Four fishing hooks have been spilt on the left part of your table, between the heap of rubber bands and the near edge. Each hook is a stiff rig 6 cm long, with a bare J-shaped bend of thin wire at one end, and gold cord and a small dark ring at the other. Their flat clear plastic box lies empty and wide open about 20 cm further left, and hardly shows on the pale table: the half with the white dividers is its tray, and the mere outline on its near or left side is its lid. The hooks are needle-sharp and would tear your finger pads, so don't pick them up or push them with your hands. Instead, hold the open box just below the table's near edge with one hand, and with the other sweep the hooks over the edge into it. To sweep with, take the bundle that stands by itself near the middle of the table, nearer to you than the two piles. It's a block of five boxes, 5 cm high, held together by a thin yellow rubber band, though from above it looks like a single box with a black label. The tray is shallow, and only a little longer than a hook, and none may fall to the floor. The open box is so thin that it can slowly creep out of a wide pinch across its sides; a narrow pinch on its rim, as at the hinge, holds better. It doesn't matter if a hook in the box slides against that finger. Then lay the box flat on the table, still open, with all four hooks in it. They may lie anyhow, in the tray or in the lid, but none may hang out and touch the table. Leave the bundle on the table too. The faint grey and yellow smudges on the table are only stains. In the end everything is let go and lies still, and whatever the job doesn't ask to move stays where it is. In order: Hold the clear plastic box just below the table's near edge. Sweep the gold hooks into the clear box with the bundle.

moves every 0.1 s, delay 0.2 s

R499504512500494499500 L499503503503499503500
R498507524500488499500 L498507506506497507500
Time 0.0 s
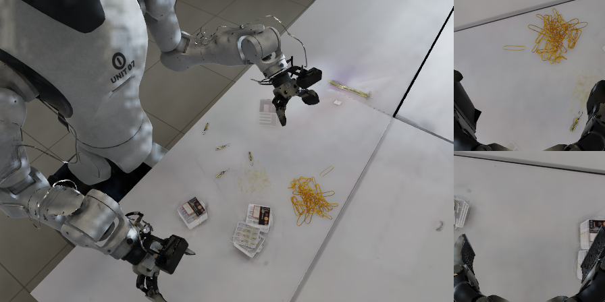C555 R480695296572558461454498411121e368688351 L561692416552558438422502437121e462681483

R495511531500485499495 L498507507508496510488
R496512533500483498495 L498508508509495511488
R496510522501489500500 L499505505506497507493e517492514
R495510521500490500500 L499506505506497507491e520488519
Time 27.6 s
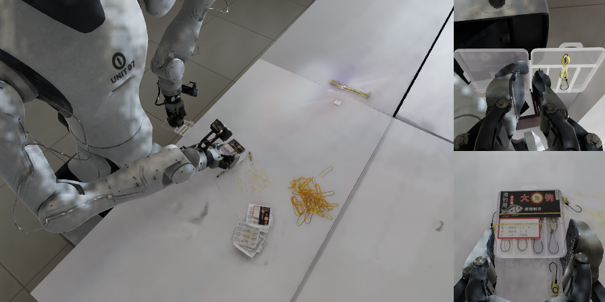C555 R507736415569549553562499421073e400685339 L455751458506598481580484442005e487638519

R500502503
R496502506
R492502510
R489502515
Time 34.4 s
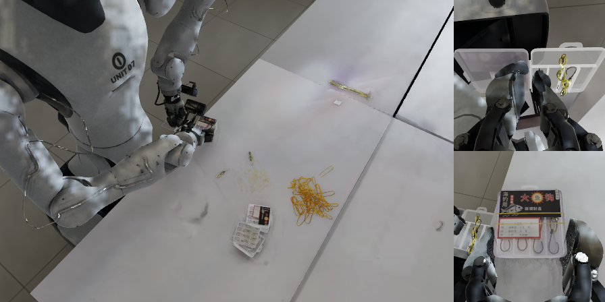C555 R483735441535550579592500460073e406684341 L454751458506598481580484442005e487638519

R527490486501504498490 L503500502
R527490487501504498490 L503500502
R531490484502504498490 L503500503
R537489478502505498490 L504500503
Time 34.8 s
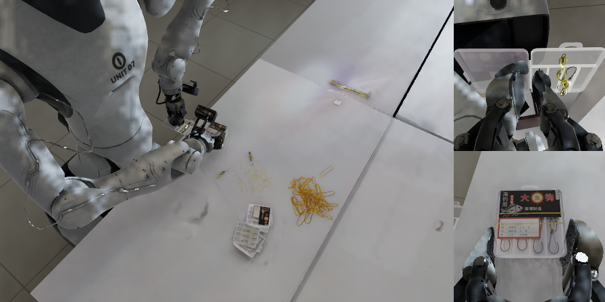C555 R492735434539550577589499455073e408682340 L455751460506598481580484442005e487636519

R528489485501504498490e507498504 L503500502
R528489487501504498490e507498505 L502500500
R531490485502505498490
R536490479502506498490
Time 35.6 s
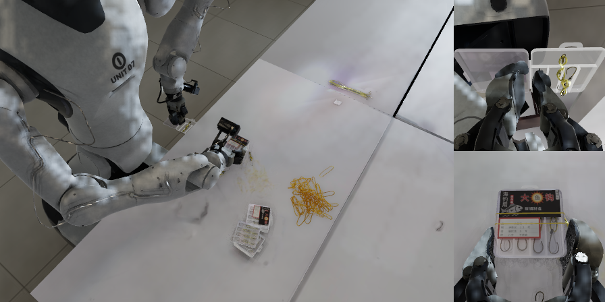C555 R512735419547551572584500445073e416679341 L456751461506598481580484442005e488635519

R527489486501504497490
R527489487501504498490
R531489484501504498490
R530489483501504498490
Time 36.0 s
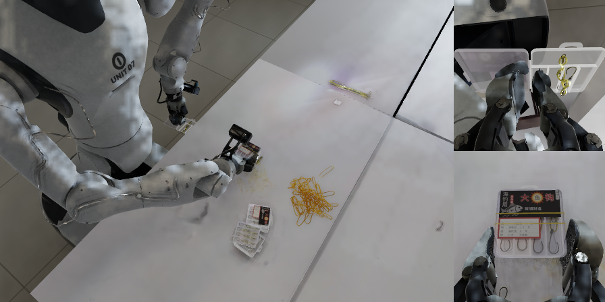C555 R521734412551550570581499441073e421676342 L456751461506598481580484442005e488635519

R530490483501505498490
R533489483502505498490
R527489487502504498490
R520496492501502498490
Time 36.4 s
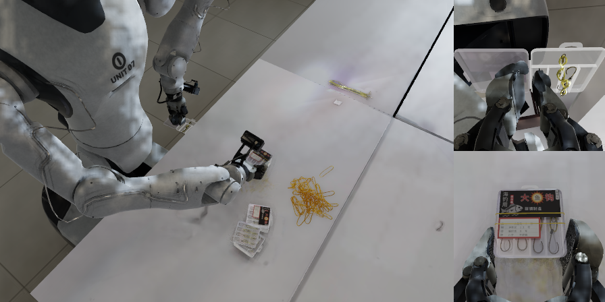C555 R532734403556550566577500436073e427672344 L456751461506598481580484442005e488635519

R515503496501501498490
R511503498
R506501501
R499501504
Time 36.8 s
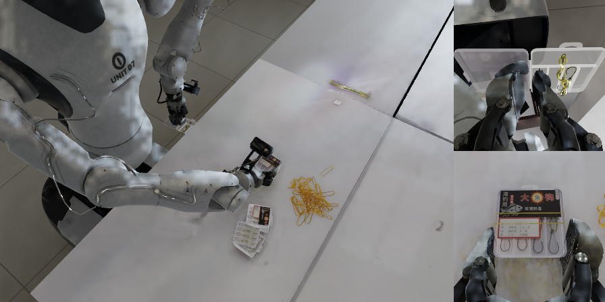C555 R537735400558549566575499434073e432668347 L456751461506598481580484442005e488636519

R494501506
R490500510
R488500511
R484500514
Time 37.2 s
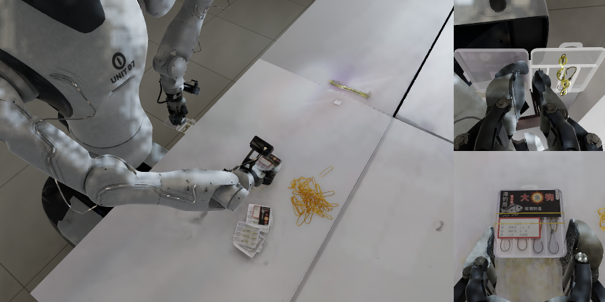C555 R536736402558549565575498434073e431670347 L456751461506598481580484442005e488636519

R482500516
R478500519
R476500521
R473500524
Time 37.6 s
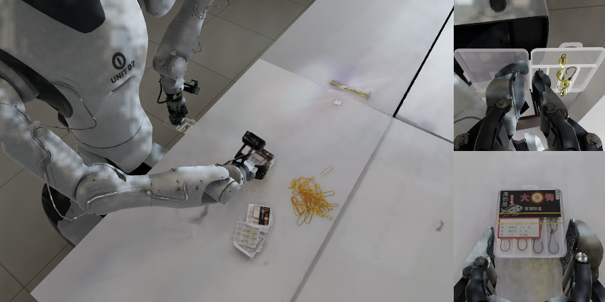C555 R529736408558549565575498434073e424675345 L456751461506598481580484442005e488636519

R472500525
R471500525
R471500525
R481500517e483510506
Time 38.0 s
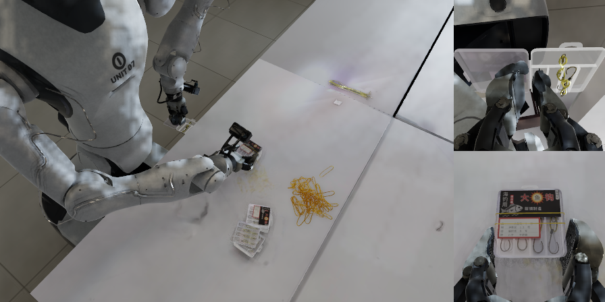C555 R518736417558549565575499434073e415680344 L456751461506598481580484442005e488636519

R481500517e483509507
R477500519
R481500517
R480500517
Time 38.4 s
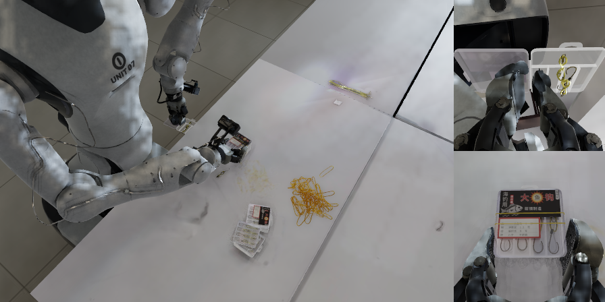C555 R509736424558548565575498434073e408684345 L456751461506598481580484442005e488636519

R477500519
R480500517
R480500517
R477500519
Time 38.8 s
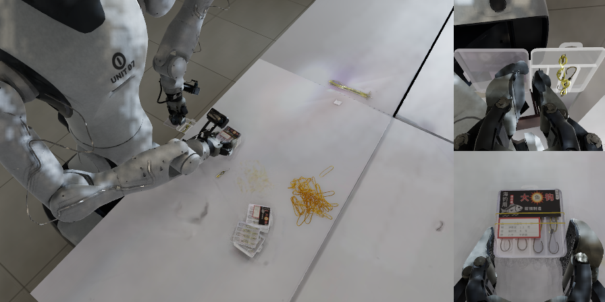C555 R501736432558548566576499435073e402686347 L456751461506598481580484442005e488636519

R480500517
R482500516500495500490
R500500500500500500490
R500500500500500500490
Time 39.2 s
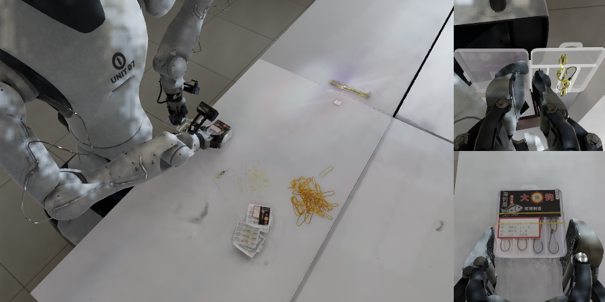C555 R493736438556549567577499436073e398687348 L456751461506598481580484442005e488636519

R502500498
R502500498
R502500498
R502500498
R502500498
R502500498
R502500498
R502500499
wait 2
R496500504500497500490
R491500509500495499490
R487500513500493499490
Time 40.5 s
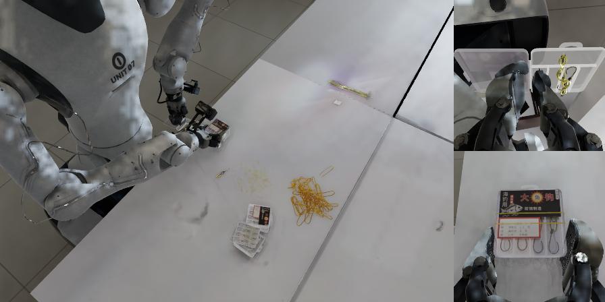C555 R493736438555549568578499437073e399687348 L456751461506598481580484442005e488636519

R483500516500492500490
R484500514500492500490
R485500513501493500490
R488500511501494500490
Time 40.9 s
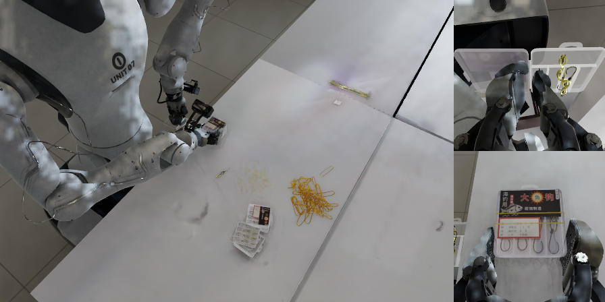C555 R489736442550548572583498444073e399687347 L456751461506598481580484442005e488636519

R492500508500496500490
R492500507500497501490
R490500508500496501490
R489500509500495500490
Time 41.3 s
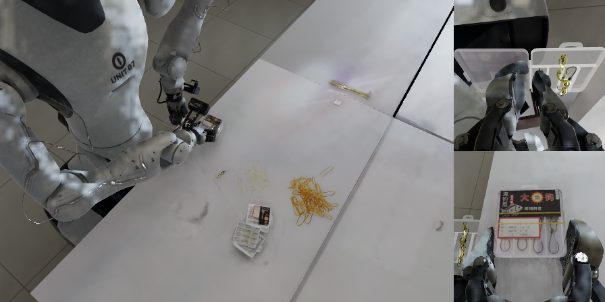C555 R486736444547548574585498448073e400687347 L456751461506598481580484442005e488636519

R490500509500496500490
R491500509501496500490
R492500507501497500490
R495500505
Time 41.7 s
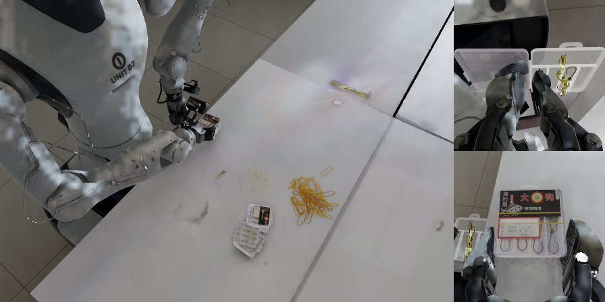C555 R484736446543548576588498452073e400687347 L456751461506598481580484442005e488636519

R496500504
R496500504
R496500504
R496500504
R496500503
R496500503
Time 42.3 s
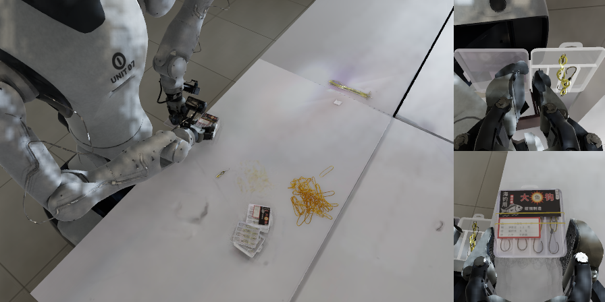C555 R484736446543548577588498452073e400687347 L456751461506598481580484442005e488636519

R497500503
R497500502
R498500502
R498500502
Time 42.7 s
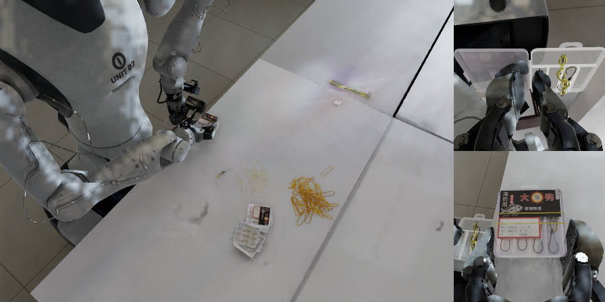C555 R483736447542548577588498453073e400687347 L456751461506598481580484442005e488636519

R498500501
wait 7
R496500502500498500490
R493500505500496500490
R491500506499495500490
R492500505499495500490
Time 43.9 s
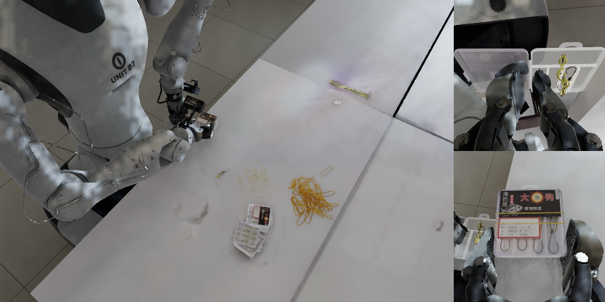C555 R481736448540548578590498456073e400687347 L456751461506598481580484442005e488636519

R491500506500494500490
R492500506500495500490
R496500503
R501498501
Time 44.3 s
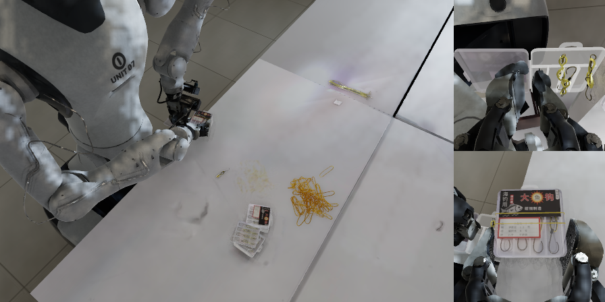C555 R477736450534548581593498462073e401686347 L456751461506598481580484442005e488636519

R504495499
R505493499
R507491499
R509489499
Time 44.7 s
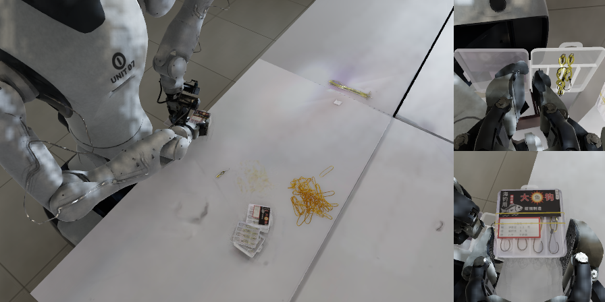C555 R476736450532549581593498464073e401686347 L456751461506598481580484442005e488636519

R509489499
R508490501
R506491502
R506492501
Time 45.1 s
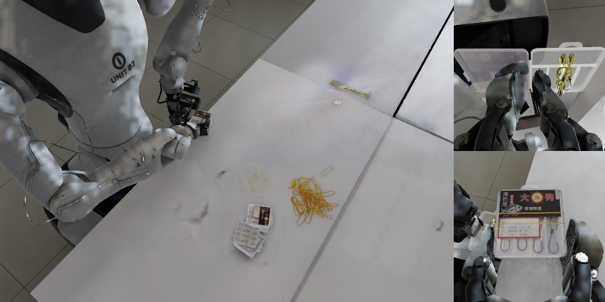C555 R477735449532550580593499464073e402686346 L456751461506598481580484442005e488636519

R506492502
R506491502
R505493502
R503495501
R501498500
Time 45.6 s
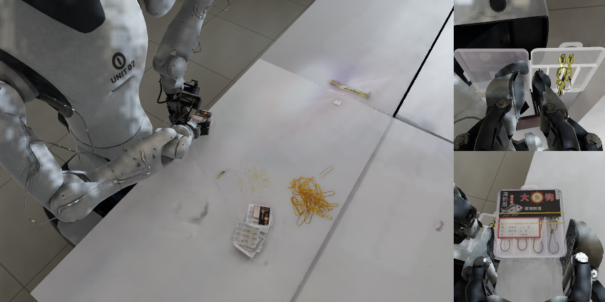C555 R478734449533549581593498463073e402686346 L456751461506598481580484442005e488636519

hold
hold
hold
R506500488500503500490 L497500497
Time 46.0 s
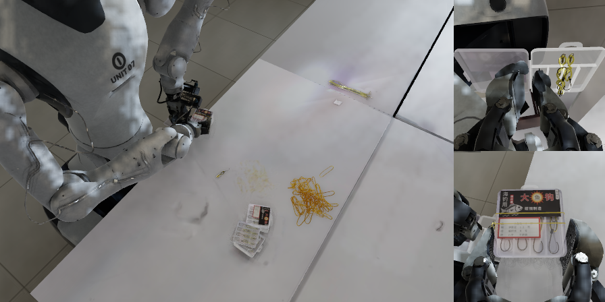C555 R478733449533548581593498463073e402686345 L456751461506598481580484442005e487636519

R511499475500507500490 L494500495
R514500466500510500490 L493500493
R512501465500510500490 L493500494
R511501468500509501490 L493499494
R511500468500510501490 L493499494
